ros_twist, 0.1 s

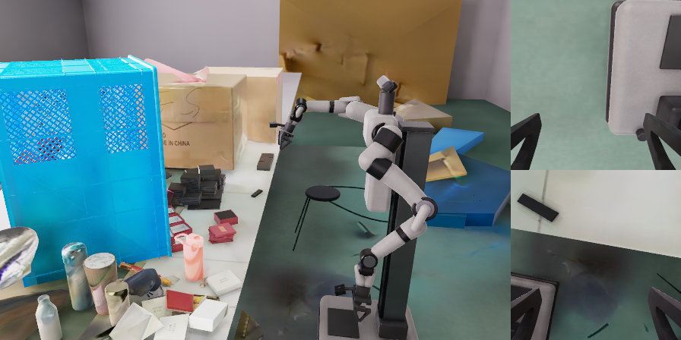R 502 -455 235, 40 8 -92, 21 -98 1, 89. L 95 305 -226, 7 0 -100, 0 -100 0, 89. Base. Camera 285 1733 891, 15 -93 -34, -99 -16 0

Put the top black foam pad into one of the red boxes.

right_twist: {linear: {x: 0.000, y: 0.000, z: 0.000}, angular: {x: 0.00, y: 0.00, z: 0.00}}
right_gripper: {position: 0.089}
left_twist: {linear: {x: 0.000, y: 0.000, z: 0.000}, angular: {x: 0.00, y: 0.00, z: 0.00}}
left_gripper: {position: 0.089}
cmd_vel: {linear: {x: 0.046, y: 0.020}, angular: {z: 0.00}}
